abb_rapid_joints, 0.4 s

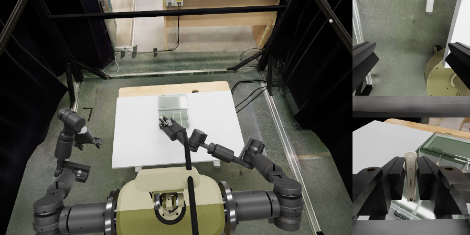R joints -50 88 27 -85 -4 53 47, 566 25 75, 77 42 -48, 47 -88 -1, 14. L joints -125 -78 111 -112 -33 139 -40, 399 429 108, -3 1 -100, 4 -100 -2, 78. Camera -94 -11 1224, 50 -4 -86, -7 -100 0
T_ROB_R: MoveAbsJ [-50.4,87.7,26.8,-85.3,-3.9,53.3,47.3], vmax, fine, tool0;
T_ROB_R: g_MoveTo 14.0;
T_ROB_L: MoveAbsJ [-124.6,-78.3,111.0,-111.9,-32.8,139.4,-39.5], vmax, fine, tool0;
T_ROB_L: g_MoveTo 77.6;

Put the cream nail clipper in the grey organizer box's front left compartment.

T_ROB_R: MoveAbsJ [-51.8,88.1,26.4,-83.1,-5.7,51.4,48.0], vmax, fine, tool0;
T_ROB_R: g_MoveTo 0.0;
